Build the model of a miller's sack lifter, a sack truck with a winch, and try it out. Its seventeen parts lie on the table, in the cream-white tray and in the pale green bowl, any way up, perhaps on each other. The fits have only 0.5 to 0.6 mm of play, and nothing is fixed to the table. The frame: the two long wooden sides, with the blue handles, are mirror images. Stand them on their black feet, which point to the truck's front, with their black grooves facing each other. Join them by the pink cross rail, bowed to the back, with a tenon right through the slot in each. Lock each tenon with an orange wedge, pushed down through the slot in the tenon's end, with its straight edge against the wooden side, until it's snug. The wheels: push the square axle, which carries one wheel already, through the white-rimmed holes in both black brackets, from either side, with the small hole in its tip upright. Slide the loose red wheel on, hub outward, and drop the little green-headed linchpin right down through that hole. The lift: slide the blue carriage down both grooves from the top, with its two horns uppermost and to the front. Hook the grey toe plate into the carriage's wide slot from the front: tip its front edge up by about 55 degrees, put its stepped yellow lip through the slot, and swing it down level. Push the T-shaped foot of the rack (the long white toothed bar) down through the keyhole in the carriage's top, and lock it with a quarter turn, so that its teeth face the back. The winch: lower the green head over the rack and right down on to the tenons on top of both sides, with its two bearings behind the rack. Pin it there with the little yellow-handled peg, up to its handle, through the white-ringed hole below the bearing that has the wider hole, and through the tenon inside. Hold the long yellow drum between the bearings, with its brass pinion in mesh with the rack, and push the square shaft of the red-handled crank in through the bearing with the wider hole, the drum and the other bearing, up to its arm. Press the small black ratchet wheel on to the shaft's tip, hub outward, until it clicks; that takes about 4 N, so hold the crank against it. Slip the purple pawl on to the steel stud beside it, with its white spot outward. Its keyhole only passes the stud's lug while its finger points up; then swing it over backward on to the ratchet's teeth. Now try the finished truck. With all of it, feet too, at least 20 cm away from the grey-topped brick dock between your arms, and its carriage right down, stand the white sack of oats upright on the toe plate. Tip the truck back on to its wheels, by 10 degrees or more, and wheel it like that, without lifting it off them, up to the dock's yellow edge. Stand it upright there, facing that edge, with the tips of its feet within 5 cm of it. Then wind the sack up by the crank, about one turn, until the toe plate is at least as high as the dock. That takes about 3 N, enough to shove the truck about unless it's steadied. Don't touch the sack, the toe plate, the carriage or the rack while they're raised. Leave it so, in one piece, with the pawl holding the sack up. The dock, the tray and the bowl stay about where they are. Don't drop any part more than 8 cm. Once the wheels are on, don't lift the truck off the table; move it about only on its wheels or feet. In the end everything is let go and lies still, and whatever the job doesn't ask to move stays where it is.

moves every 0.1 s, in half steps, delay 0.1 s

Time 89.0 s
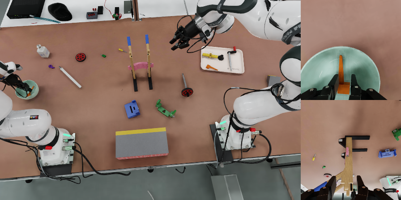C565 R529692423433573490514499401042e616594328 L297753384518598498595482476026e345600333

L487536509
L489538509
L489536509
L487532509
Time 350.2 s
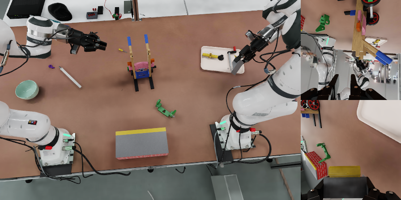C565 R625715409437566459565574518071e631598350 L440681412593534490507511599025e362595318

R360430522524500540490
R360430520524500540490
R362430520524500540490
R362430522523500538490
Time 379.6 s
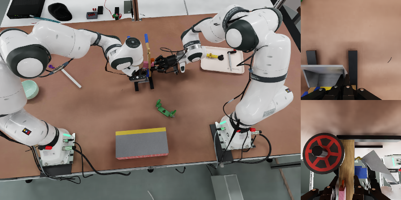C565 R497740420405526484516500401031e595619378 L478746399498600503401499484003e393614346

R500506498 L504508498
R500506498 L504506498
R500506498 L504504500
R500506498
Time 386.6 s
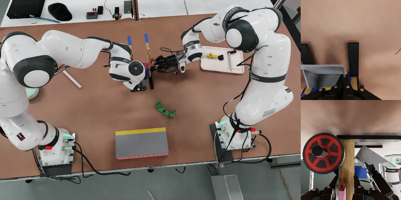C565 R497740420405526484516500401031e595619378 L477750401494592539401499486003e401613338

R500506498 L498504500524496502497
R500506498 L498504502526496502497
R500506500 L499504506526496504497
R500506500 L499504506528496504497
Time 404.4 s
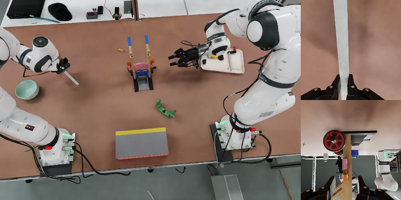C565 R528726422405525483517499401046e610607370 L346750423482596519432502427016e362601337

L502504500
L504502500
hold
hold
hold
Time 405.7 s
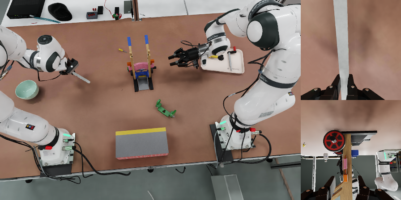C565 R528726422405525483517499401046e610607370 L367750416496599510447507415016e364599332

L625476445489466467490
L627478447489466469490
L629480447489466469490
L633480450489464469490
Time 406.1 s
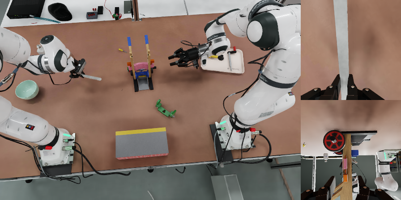C565 R528726422405525483517499401046e610607370 L387747408513599505465509407016e366597326

L633480450489464469490
R491486483501502490500 L633480450489464469490
R485474467504502482500 L633480450489464469490
R475448440505502470500 L633480450487466469490
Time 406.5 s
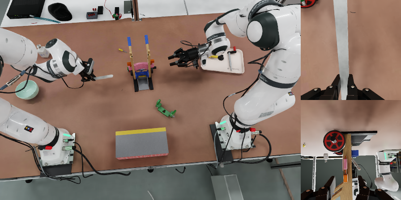C565 R527726422405527484517499401046e610607368 L409744400530595503485508401016e369596323

R474418413506504460500 L633480452487466469490
R475394397506506452500 L633480454489468469490
R482382388508508451500 L634480458489468471490
R490382383511508449500 L636480462494478481490
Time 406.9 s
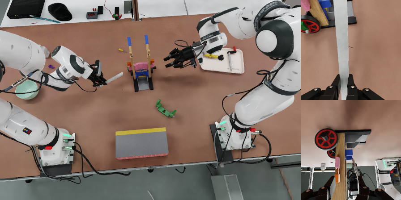C565 R520719414411543484516498401046e610600352 L429742390546589503503502400016e372596320

R501392382511506449500 L638482464497488492490
R502402388511506449500 L639484468498492498490
R500410394511506449500 L642490467498492502490
R491426399513506449500 L639496470498492502490
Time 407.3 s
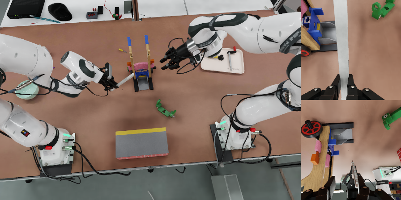C565 R514703397425565487514497401046e618594324 L449738382552585504507500400016e375596318

R483438402513506449500 L637504472498492504490
R475478425512508455500 L620510479496492504490
R468512451512508461500 L604514485496492504490
R473536484510506475500 L570518500498494504490
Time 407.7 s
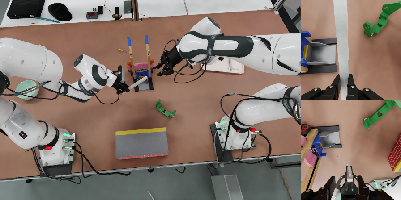C565 R508695380443581491513498401046e623596309 L467734375552585504508500400016e380597318

R479550508505504484500 L541520510498494504490
R490540523503504490500 L523520516500496504490
R496528528501502494500 L515518517500496504490
R498514526 L515516517500496504490
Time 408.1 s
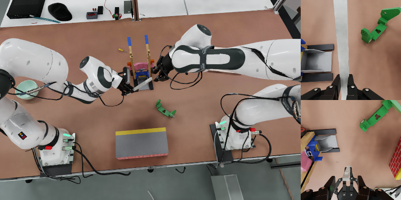C565 R505701376448585494511500401046e620596309 L472735374552585504509500400016e383598319

R498504524 L515514515500496504490
R500500520 L513514513
R502500520 L509512509
R503500516 L506508505
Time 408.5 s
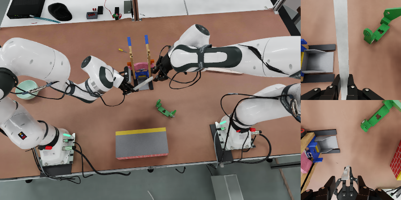C565 R504701378449586494511500401046e618595311 L474736375551586505510500401016e384599321

R501502512
R499502506
L496496500
L496494500
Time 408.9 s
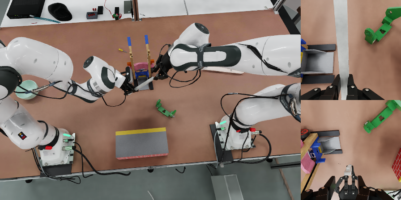C565 R504702380450586495511501401046e618595312 L475737376551586505511500401016e386600322

L496494500
L496494498
L498494498
L498494496
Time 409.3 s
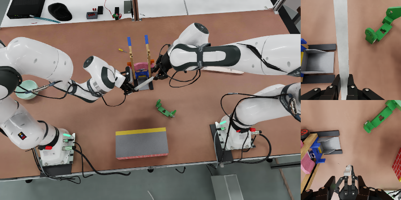C565 R504702380450586495511500401046e618595312 L475737376550586505511500401016e386600322

L498494496
L498494498
L496496498
L496496498
L496498496
L494500495
L494502495
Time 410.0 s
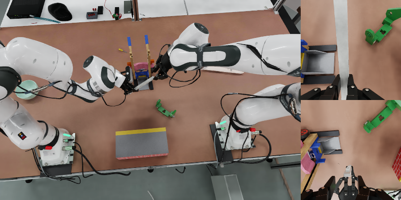C565 R504702380450586495511500401046e618595312 L475737376551586505511500401016e385600322

L494502495
L496500498
L500500498
hold
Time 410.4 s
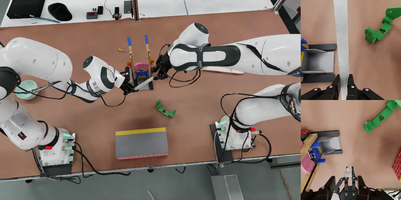C565 R504702380450586495511500401046e618595312 L474737376550586505511500401016e385599322

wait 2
R494512497
R486524497
R480536496502500498500
R476546496
R480542498
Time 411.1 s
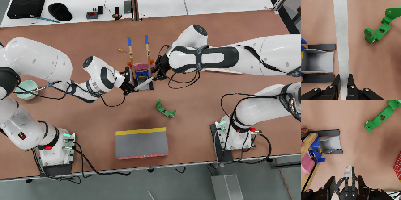C565 R503703379450587496511502401046e617595313 L474737375550586505510500401016e385599322

R482538500
R482532502
R482528502
R482522500
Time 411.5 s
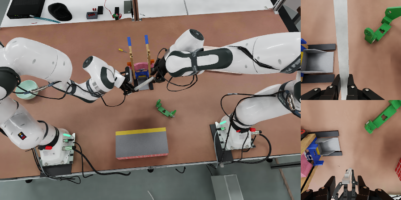C565 R501708379451587497511502401046e614595317 L474737375550586505510500401016e385599322

R482522500
R482522502
R482524502
R484522503
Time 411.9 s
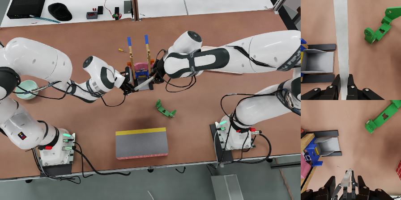C565 R500710379451587497511502401046e613595319 L474737375550586505510500401016e385599322

R486518501
R490512501
R492510503
R492508503
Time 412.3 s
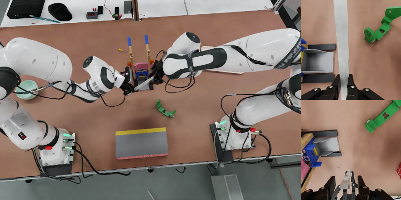C565 R499711378451587496510502401046e611595321 L474737375550586505510500401016e385599322

R492508503
R494508501
R494506501
R496504502
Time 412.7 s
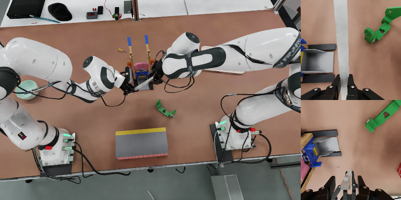C565 R498712379451587496510501401046e611595322 L474737375550586505510500401016e385599322

hold
hold
hold
hold
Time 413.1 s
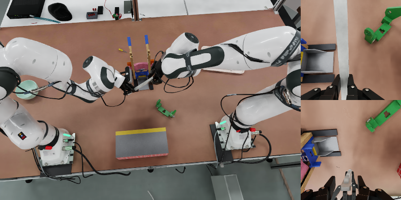C565 R498713379451587495511501401046e610595324 L474737375550586505510500401016e385599322

hold
hold
hold
hold
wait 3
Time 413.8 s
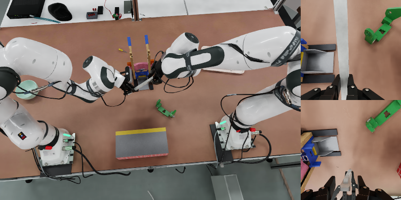C565 R498713379451587495511501401046e610595324 L474737376551586505511500401016e385599322

R504498500
R504498500
R504498500
R504498500
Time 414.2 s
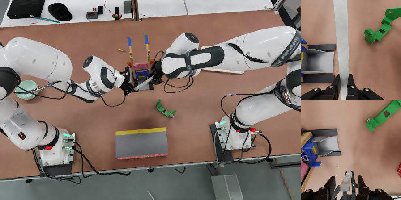C565 R498713379450587495511501401046e610595324 L474737376551586505511500401016e385599322

R504498500
R504498500
R504498500500500500460
R504498500500500500460
R502498500500500500460
R502498498500500500469
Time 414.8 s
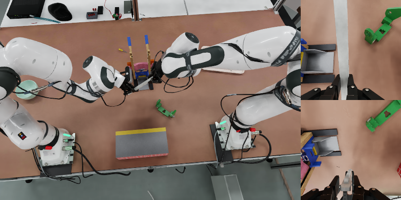C565 R498713379450587495511501401024e610595324 L474737376551586505511500401016e385599322

R502498498500500500483
R502498498500500500483
R502498498500500500483
R502498498
R502498498
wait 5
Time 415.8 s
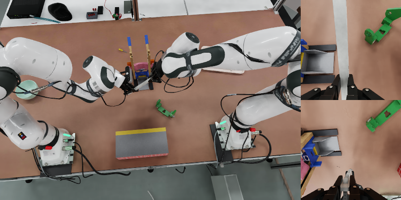C565 R498712379450587496511501401017e610595323 L475737376551586505510500401016e385599322

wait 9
L496502500
L496502500
L496502500
L496502500
L496502500
L496502500
L496502500
L496502500
L496502502
hold
L496502502
L496502502
hold
hold
hold
hold
L496502502500498500514
L496502502500498500510
L496502502500498500510
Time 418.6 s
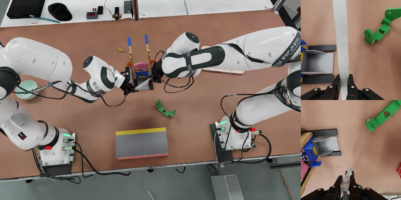C565 R498712379450587495511501401017e610595323 L474737375551586505510500401020e385599322

hold
L512492501
L516490497
L516490497
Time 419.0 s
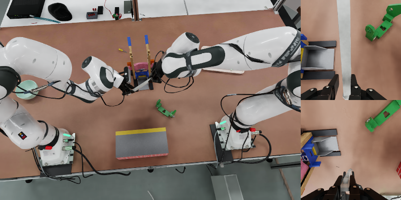C565 R498712379450587495511501401017e610595323 L472738376550586505511499401026e385599322

L516490499
L514490501
L508494501
L504498500
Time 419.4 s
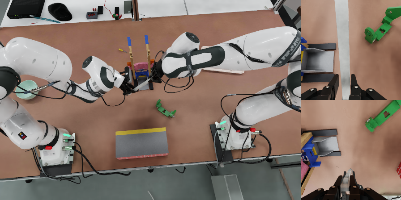C565 R498712379450587495511501401017e610595323 L474737376551586505511499401026e385599322

hold
hold
hold
hold
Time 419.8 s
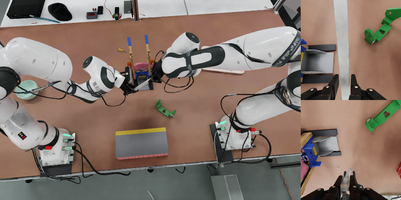C565 R498712379450587495511501401017e611595323 L474737375551586505511500401026e385599321

L488484499
L478466498
L468450497
L459436492
L449432485
L443430483
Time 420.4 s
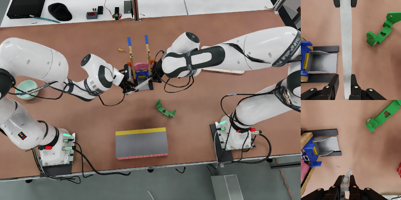C565 R498712379450587495511501401017e611595323 L473732377552585507512501401026e382598319

L449450481
L457470482496504504500
L467488483496504504500
L473498488495504506500
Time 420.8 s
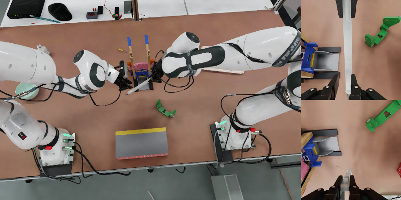C565 R498712379450587495511501401017e611595323 L470724376553585507512501401026e375595312

L477502492495502506500
L477500492495502506500
L480498494
L484494495
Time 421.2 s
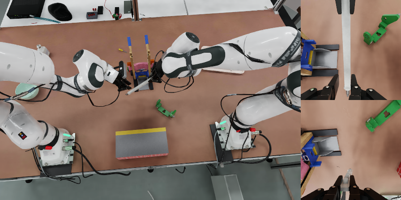C565 R498712379450587495511501401017e611595323 L468725375551586505512499401026e374595311

L492494495
L498494496
hold
hold
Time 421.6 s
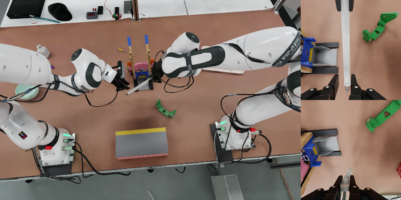C565 R498712379450587495511501401017e611595323 L466724375550586505511499401026e373595310

L504502500
L504504500
L504504500
L504504500
L504504500
L504504500
L504504502
L502504502
L502504502
L502504502
L502504502
L502504502
L502502504
L504502504
L504500504
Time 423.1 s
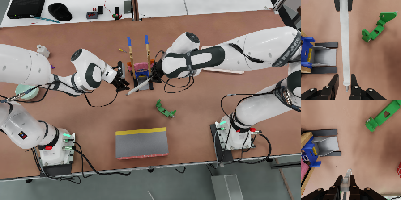C565 R498712379450587495511501401017e611595323 L466724374550586504511499401026e373595309

L504498504
L504498504
L504498504
L504498502
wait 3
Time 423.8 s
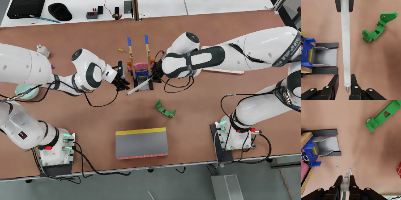C565 R498712379450587495511501401017e611595323 L467724375550586505511499401026e373595310

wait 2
R497494506506488501490 L480502504
R495490510512476501490 L457506508
R493482515516464503490 L420510515
R490474521518456504490 L390512516
R488468525518450504490 L378510513
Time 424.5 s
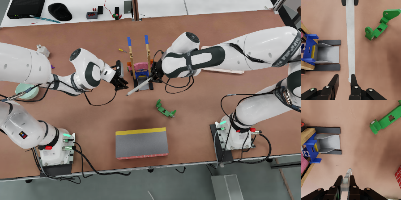C565 R498712379450587496522508403017e611595323 L462726377549587506512500401026e372595310

R488466523518448504490 L379500505
R486466523518448506490 L400490495501504494500
R486468521518448506490 L419484489501504492500
R488468521518448504490 L447482483501504492500
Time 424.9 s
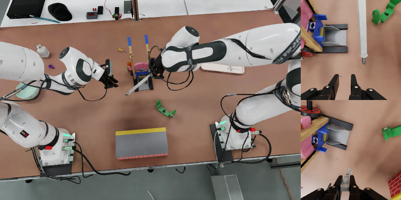C565 R496708382450586493545519413017e611595324 L447730382548588506512500401026e369594309

R488468521518446504490 L468482479501502494500
R486468521518446504490 L482482480499502494500
R486470523518448504490 L488484481499502494500
R486470523520448504490 L490484481499502494500
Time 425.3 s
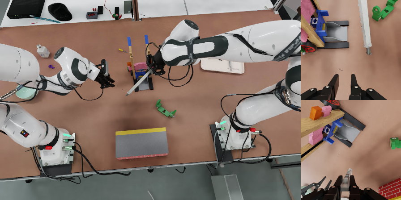C565 R495703385450586491565530430017e611595325 L443729382548587506512500401026e367594307

R486472523520448504490 L488484481499502494500
R486472523518448504490 L489484485
R486472523518448502490 L491486489
R486470523518446502490 L494490495
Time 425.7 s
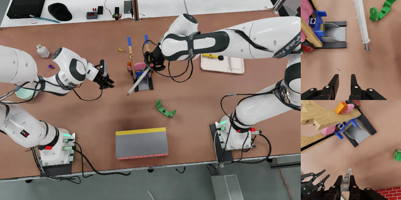C565 R494699387451586489579539453017e611595326 L442728380550586505511499401026e365594305

R486470525520446504490 L498496498
R486470525520448504490
R488472525520448502490 L502504502
R490472525520448502490 L504504504
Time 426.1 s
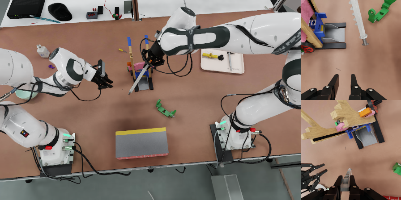C565 R492695390452587488587545479017e611595328 L441727379551586505511499401026e363593303

R488470525518448502490 L504504504
R490470525518448502490 L504504504
R490470527520448500490 L504504504
R490470527520448500490 L504504504
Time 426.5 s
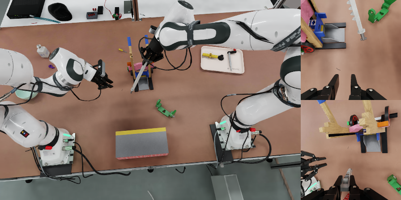C565 R491691392454588487588547507017e610595330 L441727379551586505511499401026e363593303

R490472527520448500490 L504504504
R490472527520448500490 L504504504
R490472527520448500490 L504504504
R490472527520448500490 L504504504
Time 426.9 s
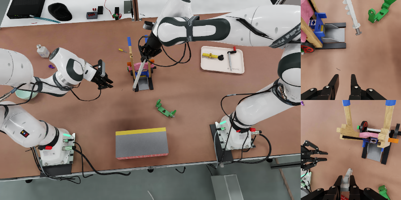C565 R489687395457589488582545535017e609595332 L441727379551586505511499401026e364593303

R491470529520446498490 L504504504
R491470529518446498490 L502504502
R491470531518448498490 L502502502
R491472531518448496490
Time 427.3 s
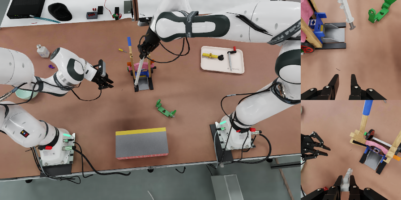C565 R488683397459591488570539560017e608596334 L441727379551586505511499401026e364593304

R491474533520448496490
R491474533520448496490
R491474533518448496490
R491474533519448494490
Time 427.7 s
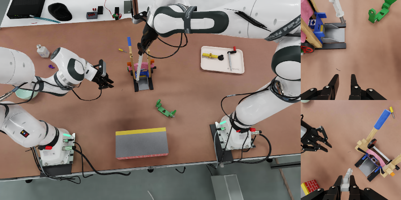C565 R487680401463592490552529580017e607596337 L442727380551586505511499401026e364594304

R491474533519448494490
R489476535519448494490
R487480535519448492490
R487486535519448492490
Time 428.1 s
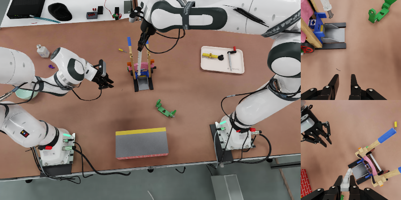C565 R486676405467594493530518594017e605597340 L442727380551586505511499401026e364594304

R485492535519448492490
R485504533517448489490
R487512529517448489490
R490526525513456489490
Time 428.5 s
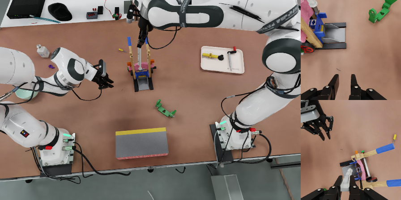C565 R484676409471596496506506600017e603599344 L441727380551586505511499401026e364594304

R492538523511464491490
R494548524505478492490
R494552524502486496490
R492536521502492498490
